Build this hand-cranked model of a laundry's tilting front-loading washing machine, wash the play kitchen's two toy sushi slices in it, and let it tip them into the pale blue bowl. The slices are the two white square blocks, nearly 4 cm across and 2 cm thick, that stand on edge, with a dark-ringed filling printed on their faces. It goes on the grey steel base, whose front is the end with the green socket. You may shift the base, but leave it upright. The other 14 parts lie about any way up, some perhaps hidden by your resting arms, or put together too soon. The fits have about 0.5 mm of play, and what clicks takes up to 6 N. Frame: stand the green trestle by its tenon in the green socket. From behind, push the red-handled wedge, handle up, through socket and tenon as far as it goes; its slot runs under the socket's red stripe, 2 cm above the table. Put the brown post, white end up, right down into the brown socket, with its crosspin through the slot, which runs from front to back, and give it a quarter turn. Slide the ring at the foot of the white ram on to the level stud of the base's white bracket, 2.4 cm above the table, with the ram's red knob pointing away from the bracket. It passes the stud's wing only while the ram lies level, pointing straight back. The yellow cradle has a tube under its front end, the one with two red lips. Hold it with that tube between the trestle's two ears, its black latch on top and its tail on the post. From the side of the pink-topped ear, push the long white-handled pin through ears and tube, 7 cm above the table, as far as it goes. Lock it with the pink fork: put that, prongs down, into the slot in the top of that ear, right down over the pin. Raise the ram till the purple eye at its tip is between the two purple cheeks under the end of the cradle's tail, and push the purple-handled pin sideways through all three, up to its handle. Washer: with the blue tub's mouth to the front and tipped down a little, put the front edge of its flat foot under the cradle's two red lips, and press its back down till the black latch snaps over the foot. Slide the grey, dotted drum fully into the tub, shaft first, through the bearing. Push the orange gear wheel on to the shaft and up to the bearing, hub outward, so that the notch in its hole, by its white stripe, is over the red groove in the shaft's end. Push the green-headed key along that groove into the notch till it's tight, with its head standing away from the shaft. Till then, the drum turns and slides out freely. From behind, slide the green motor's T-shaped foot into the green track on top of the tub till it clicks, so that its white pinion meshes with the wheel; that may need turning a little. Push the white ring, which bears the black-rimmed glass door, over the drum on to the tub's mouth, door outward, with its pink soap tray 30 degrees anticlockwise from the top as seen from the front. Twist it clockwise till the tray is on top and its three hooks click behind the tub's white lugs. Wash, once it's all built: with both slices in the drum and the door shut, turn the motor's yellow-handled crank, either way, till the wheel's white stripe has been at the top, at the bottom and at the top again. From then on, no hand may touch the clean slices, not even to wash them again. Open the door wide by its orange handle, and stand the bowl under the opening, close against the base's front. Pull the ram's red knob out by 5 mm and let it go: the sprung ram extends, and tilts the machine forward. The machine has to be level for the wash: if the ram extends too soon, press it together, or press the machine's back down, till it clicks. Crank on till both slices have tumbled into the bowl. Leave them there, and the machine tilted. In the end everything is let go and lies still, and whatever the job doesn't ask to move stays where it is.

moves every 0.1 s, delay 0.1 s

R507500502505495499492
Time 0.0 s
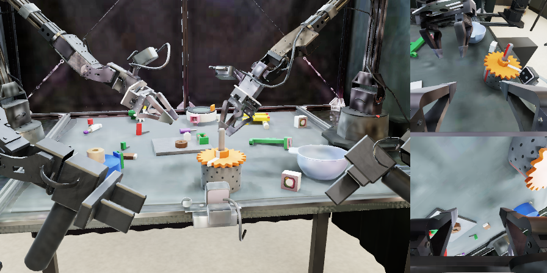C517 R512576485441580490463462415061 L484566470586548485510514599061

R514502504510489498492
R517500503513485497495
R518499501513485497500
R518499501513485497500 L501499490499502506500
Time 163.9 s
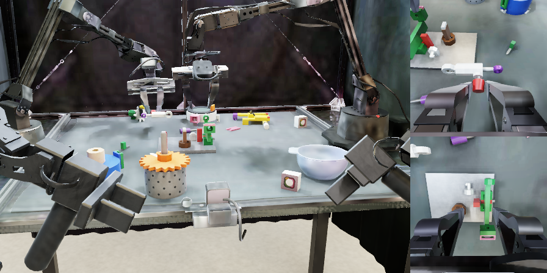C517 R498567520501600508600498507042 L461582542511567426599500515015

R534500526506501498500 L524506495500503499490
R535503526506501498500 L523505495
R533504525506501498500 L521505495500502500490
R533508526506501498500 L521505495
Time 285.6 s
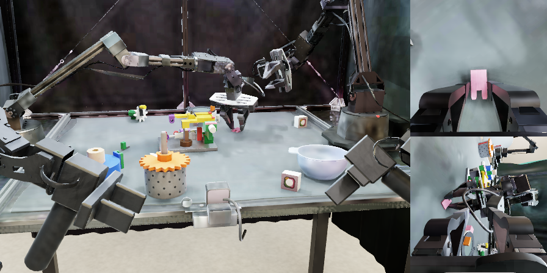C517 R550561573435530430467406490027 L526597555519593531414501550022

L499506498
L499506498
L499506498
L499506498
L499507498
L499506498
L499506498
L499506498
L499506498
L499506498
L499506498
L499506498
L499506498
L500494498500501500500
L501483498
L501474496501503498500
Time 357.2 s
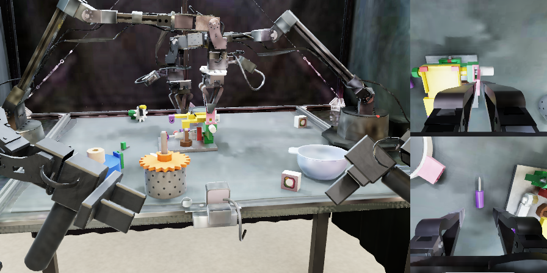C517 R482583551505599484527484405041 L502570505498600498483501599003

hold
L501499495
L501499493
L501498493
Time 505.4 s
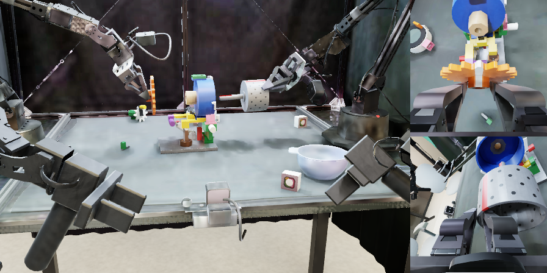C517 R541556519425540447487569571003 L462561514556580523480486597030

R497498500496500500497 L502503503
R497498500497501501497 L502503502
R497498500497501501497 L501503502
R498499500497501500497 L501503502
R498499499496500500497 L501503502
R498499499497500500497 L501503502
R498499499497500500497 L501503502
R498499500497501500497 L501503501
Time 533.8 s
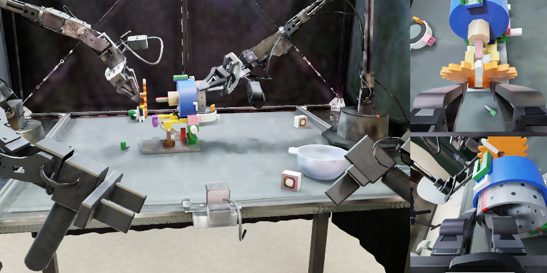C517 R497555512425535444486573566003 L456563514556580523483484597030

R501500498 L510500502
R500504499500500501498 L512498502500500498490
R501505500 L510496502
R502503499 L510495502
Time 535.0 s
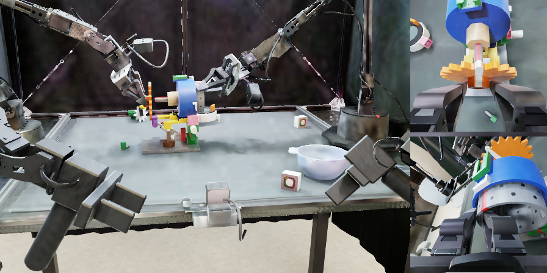C517 R496555511424533444484573566003 L460565515556580522484484597030

L505495501
L505495501
L505495501
L505495500
L505495501
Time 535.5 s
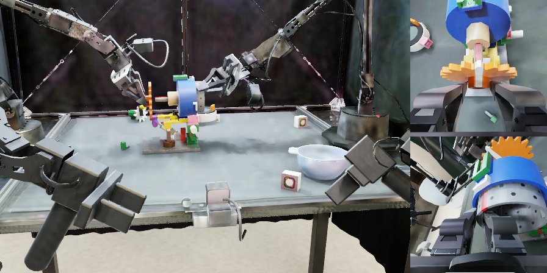C517 R496555511424533444483573566003 L460565515556580522484484597030

L505494501
L505495500
L505494501
L505495500
L505495501
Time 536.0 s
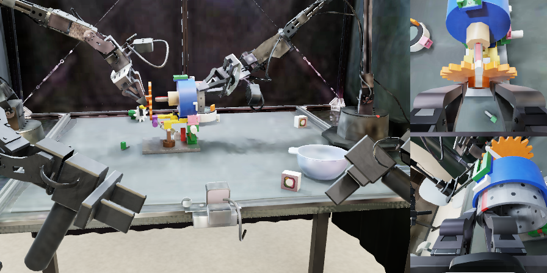C517 R496555511424533444483573566003 L460565515556580522484484597030

L505495501
L505495501
L505495501
L505494501
L505495501
L504496500
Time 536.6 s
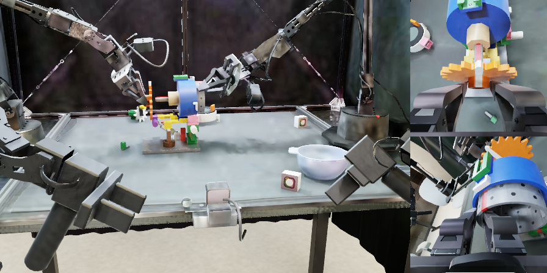C517 R497555511424533444483573566003 L460565515556580522484484597030

L503497500
L504496500
L503497500
L504496500
L504496500
L503497500
L503497500
L503497500
L503497500
L503497500
L503497500
L503497500
L503497500
L503497500
L503497500
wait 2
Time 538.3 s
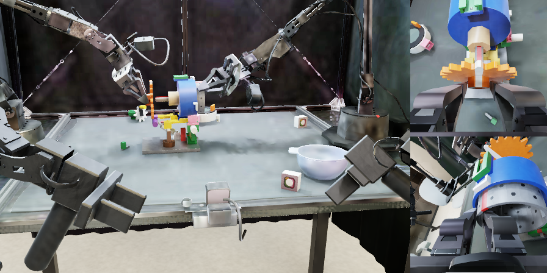C517 R497555511424533444483573566003 L461564515556579522484484597030

hold
L503499500
L505498500499501499490
L505498501
L505499502
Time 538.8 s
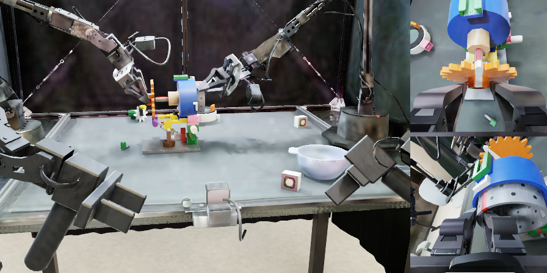C517 R497555511424533444483573566003 L462564515557579521484485598030

L504500502
L504500501
L504499501
L504499501
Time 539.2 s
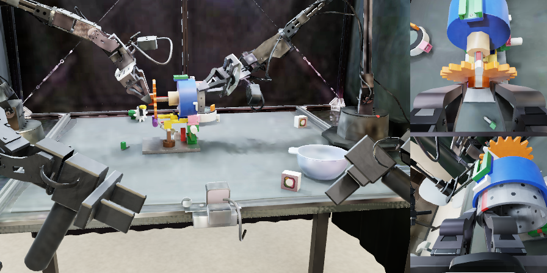C517 R497555511424533444483573566003 L463564515557579521484486598030

L504499501
L504500501
L504499501
L504499501
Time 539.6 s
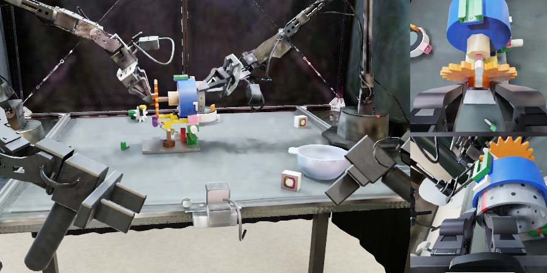C517 R497555511424533444483573566003 L464564516557579521484486598030

L503499500
L502499500
hold
hold
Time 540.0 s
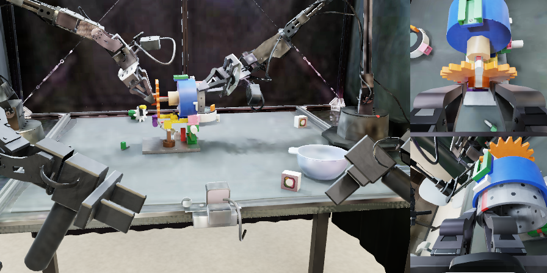C517 R497555511424533444483573566003 L465564516557579521484485598030

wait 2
L503500500
L505500501
L506500501
L505500501
L505500501
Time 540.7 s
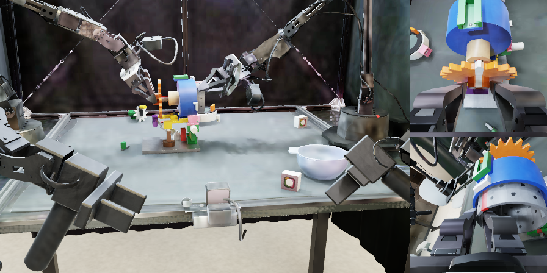C517 R497555511424533444483573566003 L466564516557579521484485598030

L505500501
L505500501
L505500501
L506500501
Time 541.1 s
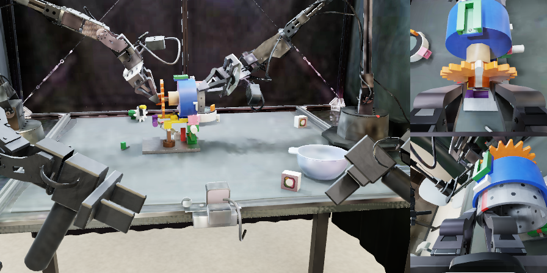C517 R497555511424533444483573566003 L468564516557579521484485598030

L506500501
L505500502
L503500501
L503499501
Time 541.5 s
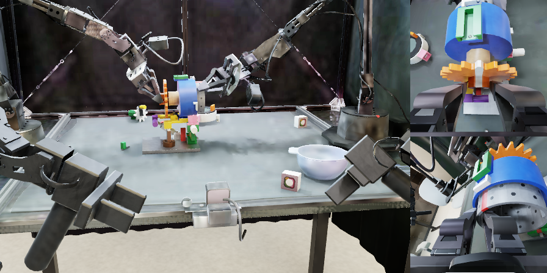C517 R497555511424533444483573566003 L470564517557579521484485598030

L503500501
L503500501
L503500501
L502500501
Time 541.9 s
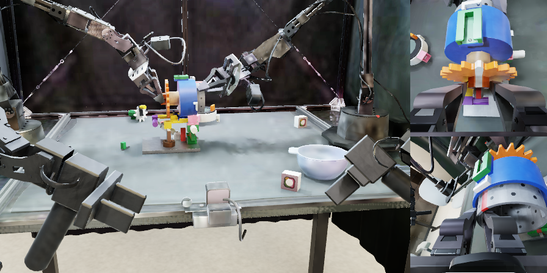C517 R497555511424533444483573566003 L471564517557579521484485598030

hold
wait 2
L500497501501500500514
L500496501501500499513
L500498501500500500511
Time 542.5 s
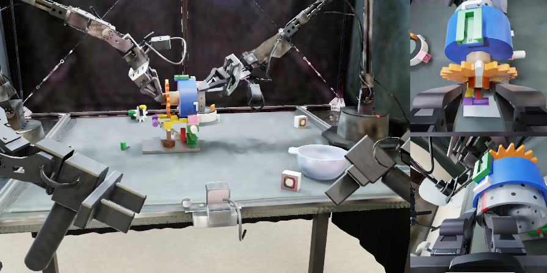C517 R497555511424533444483573566003 L472564517557579521484485598035

L499501500
hold
L498501500
L498501500
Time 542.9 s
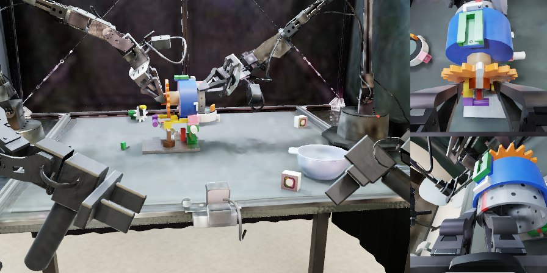C517 R497555511424533444483573566003 L472564517557579521484485598041

hold
L498501500
L498501500
L498501500
L498501500
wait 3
L490493498
L481485496
L470485493
L463489492500499501500
L469494494
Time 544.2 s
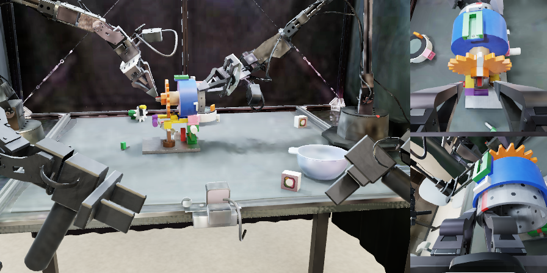C517 R497555511424533444483573566003 L463558515558579522484485598041

L475504494496493502500
L477512493494488503500
L481520493493484505500
L486524492493484506500
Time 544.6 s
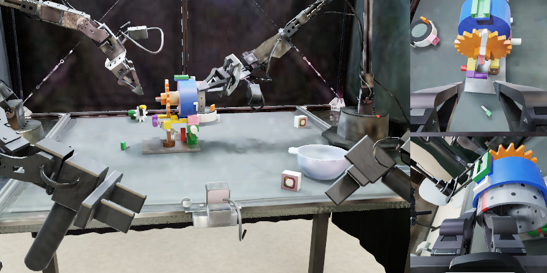C517 R497555511424533444483573566003 L456558514555580524473490596041

L489525493494484506500
L490524493495483505500
L490524493496483504500
L489524494497483504500
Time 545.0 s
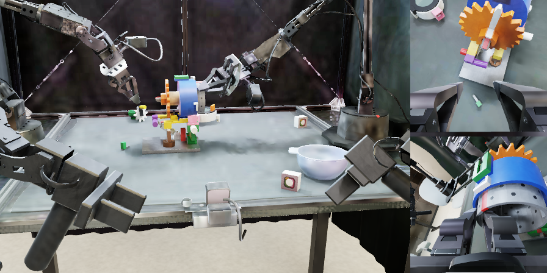C517 R497555511424533444483573566003 L453565511546584528452497588041

L488525494499483504500
L488525494500482503500
L488526494501483502500
L487525495502483502500
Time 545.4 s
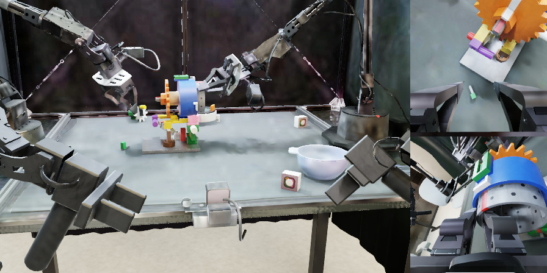C517 R497555511424533444483573566003 L450571509538586535432501573041

L487525494504484501500
L487525494506485500500
L490519497505492501500
L491516498505494500500
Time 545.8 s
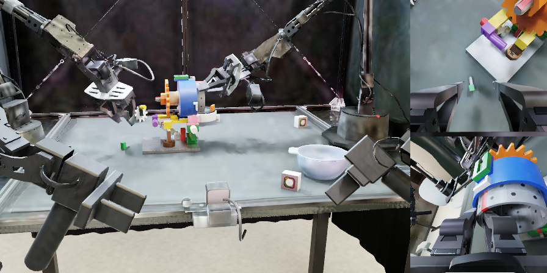C517 R497555511424533444483573566003 L447578507532584544418502557041

L490516500505492500500
L491514498505494500500
L491512498505496500500
L492512500505497500500
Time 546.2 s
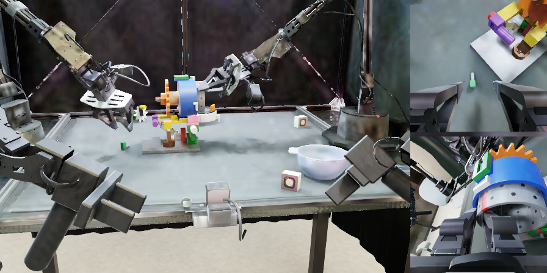C517 R497555511424533444483573566003 L445582506530581550413503548041

L492512500506497501500
L493509500504498501500
L493508500504499501500
L493509501504498500500
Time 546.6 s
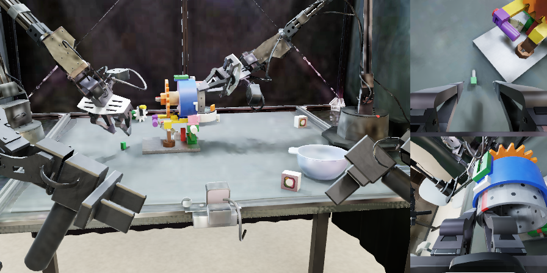C517 R497555511424533444483573566003 L444585505530579553411503545041

L492509501505498501500
L493508500504499501500
L494506501503499502500
L495504502503500502500
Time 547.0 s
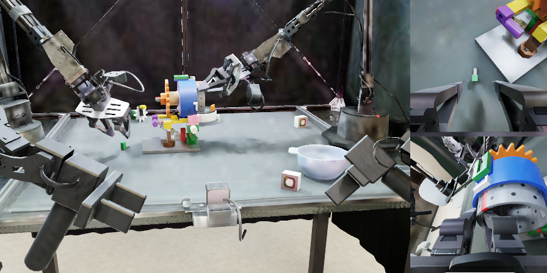C517 R497555511424533444483573566003 L443586504530578555410504543041

L495504503503500502500
L496504502502501502500
L495504502502501502500
L495503502
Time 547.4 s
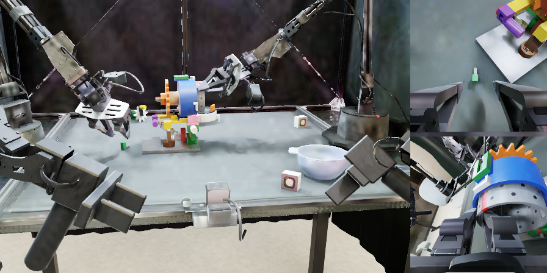C517 R497555511424533444483573566003 L443586504530578556410504543041

L495503502
L495503502
L495503502
L495503502
L496503502
L497502502
L498501501
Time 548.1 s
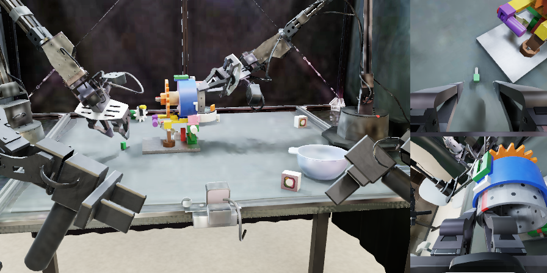C517 R497555511424533444483573566003 L443587505529577556410503543041

L498502501
L498502501
L498502501
L498501501
L498501501
L498502501
L498502501
L498502501
L498501501
L498502501
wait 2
L499506503501500501487
L498512505501501502487
L500514507501501501492
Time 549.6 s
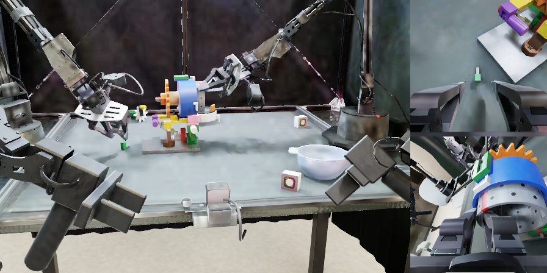C517 R497555511424533444483573566003 L442588505529577557410501544033

L501512508
L501508507
L501506506
L501506507
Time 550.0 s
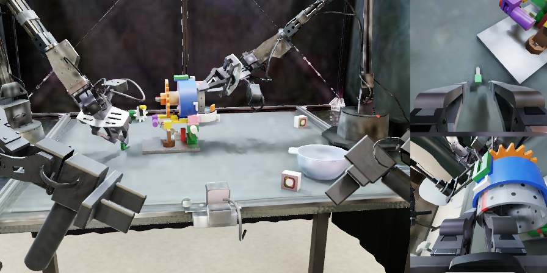C517 R497555511424533444483573566003 L443592507529577557411501545029

L501506506
L501506506
L501506506
L501505506
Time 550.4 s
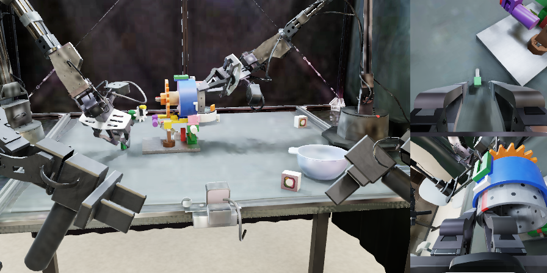C517 R497555511424533444483573566003 L444594508529577557411501545029

L502503505
L501502504
L501500503
L500499502
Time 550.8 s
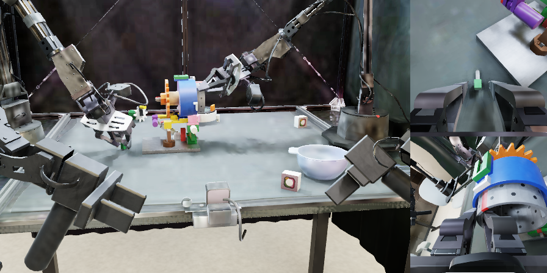C517 R497555511424533444483573566003 L444595509529577557411500545029

L501499502
L501499502
L501499502
L501499502
L501499502
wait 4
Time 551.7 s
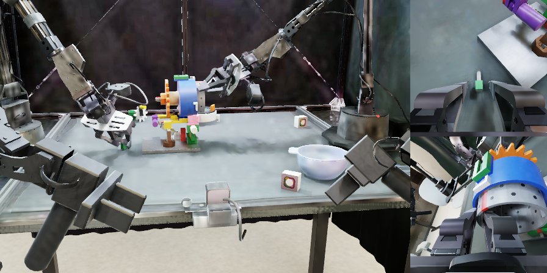C517 R497555511424533444483573566003 L444595510528577557410500544029

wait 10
L500500500500500499472
L500500500500500499472
L499500500500500499485
L499500500500500500493
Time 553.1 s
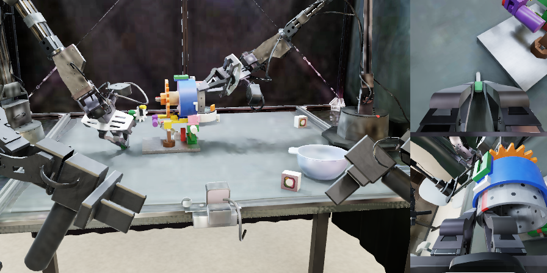C517 R497555511424533444483573566003 L444595510529577557410501544008

L499500499499500500493
L499500500500500500493
hold
hold
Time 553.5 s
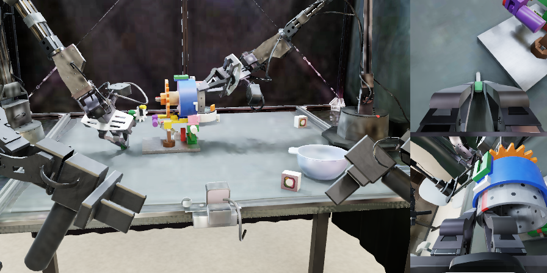C517 R497555511424533444483573566003 L444595510529577557410501544008

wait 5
L500488499
L501476499499501499493
L505466499497505501493
L507463499495508503493
L509465502494511504493
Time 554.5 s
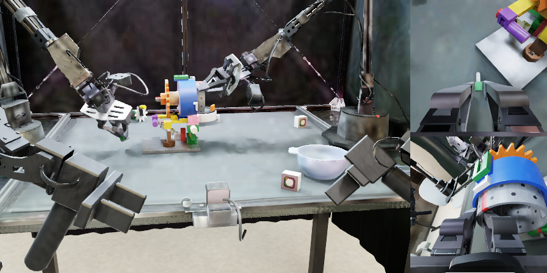C517 R497555511424533444483573566003 L445587510530578555413499549008

L510469502493514504493
L512472502494516503493
L513473501494516501493
L513474501496517500493
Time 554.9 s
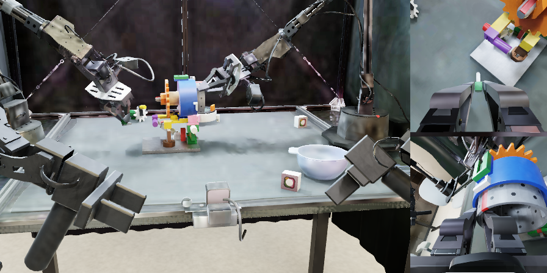C517 R497555511424533444483573566003 L446576511534583544424496565008

L514473501497518499493
L514474500499518498493
L514474501500518497493
L514474501501518496493
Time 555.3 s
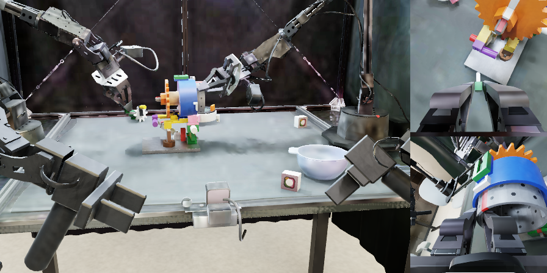C517 R497555511424533444483573566003 L449569511541585534442495581008

L514474501502518495493
L514474501503518494493
L514474501504518494493
L514475502505517494493
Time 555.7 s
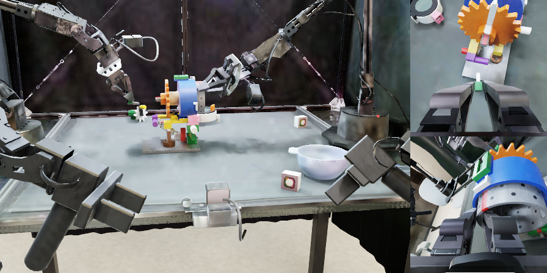C517 R497555511424533444483573566003 L451562512549583527463492593008

L515474502506516493493
L518481503505513494493
L521488504503509496493
L518493503501505497493
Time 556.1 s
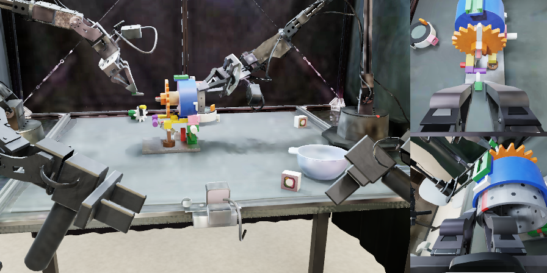C517 R497555511424533444483573566003 L454557513557579522482486597008

L516496503501502497493
L516496503500501497493
L515497503500500497493
L514496503
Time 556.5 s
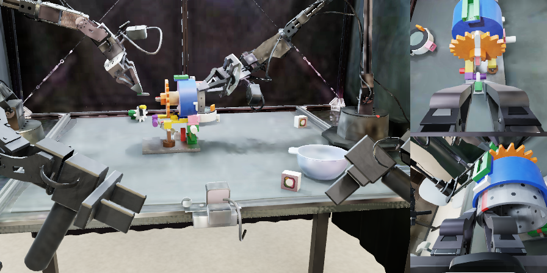C517 R497555511424533444483573566003 L457557513558579521485485598008

L514496503500500497493
L514496503500500497493
L513495503500500497493
L510493502500499496493
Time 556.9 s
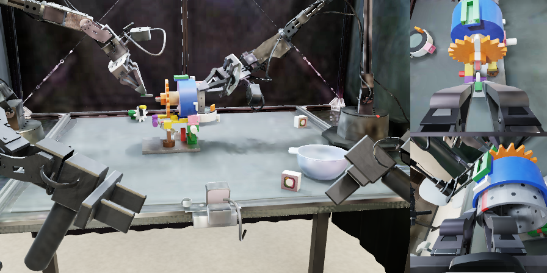C517 R497555511424533444483573566003 L460558514558579521485485598008

L508491502500499496493
L507492501500500496493
L507492501500500497493
L507492501500500497493
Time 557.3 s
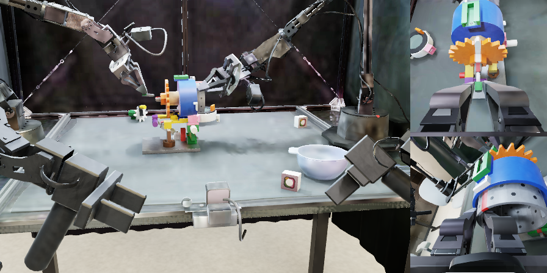C517 R497555511424533444483573566003 L460558514558578521485485598008

L507492501500500497493
L506493501500500497493
L506493501500500497493
L506493501500500497493
L507492501500500497493
L506493502500500497493
L506494502
L505495501
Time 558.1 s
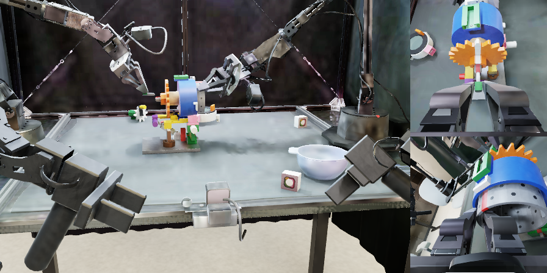C517 R497555511424533444483573566003 L461557514559578521485485598008

L505495501
L505496501
L505495501
L505495501
L505495501
L505495501
L505495501
L505495501
L503497501
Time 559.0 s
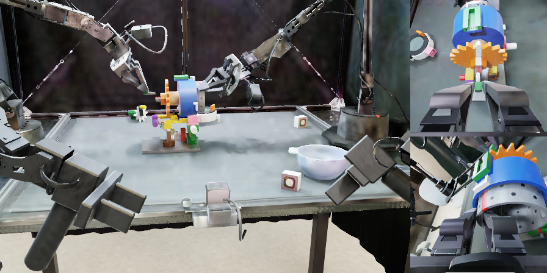C517 R497555511424533444483573566003 L461557514560578521485485598008

L503497501
L503498500
L503497500
L503498500
L503498500
L503498500
L503497500
L502498501
L503498500
L503498500
L502498501
L502499500
L502499500
L502499500
L502499500
L502499500
L502499500
L502499500
L502499500
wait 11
L501501501
L502502501
L501504501500500501493
L500506501
